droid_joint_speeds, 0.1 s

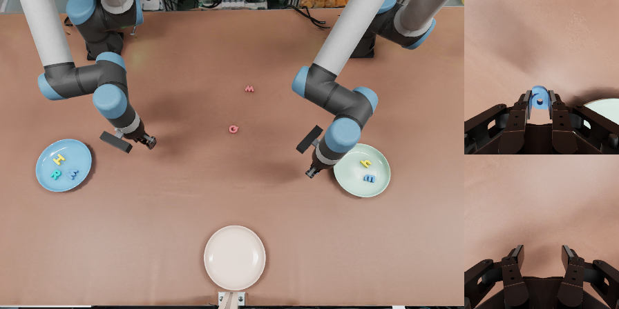R joints -168 -75 112 -126 -90 39, 482 -286 106, 0 0 -100, -45 -89 0, 49. L joints -214 -64 100 -125 -90 98, 573 294 89, 0 0 -100, -73 68 0, 21. Camera 868 39 1048, -34 -2 -94, 0 100 -2

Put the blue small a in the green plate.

[0.53, 0.20, -0.23, 0.03, 0.00, 0.56, 0.42, 0.27, -0.07, 0.14, -0.07, 0.00, 0.27, 0.99]
